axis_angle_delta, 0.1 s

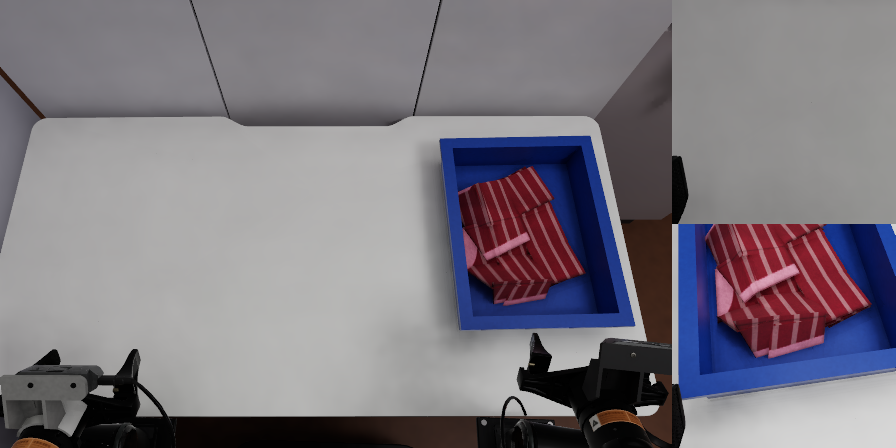R 123 -323 256, 74 -10 -67, -11 -99 3, 90. L 105 301 249, 80 -2 -60, 0 -100 2, 100. Camera 11 -16 951, 38 0 -93, 0 -100 0

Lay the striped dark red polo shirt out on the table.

right position: 2.9 0.1 0.0; rotation: -0.25 0.78 0.57 11.0; gripper: 7.7
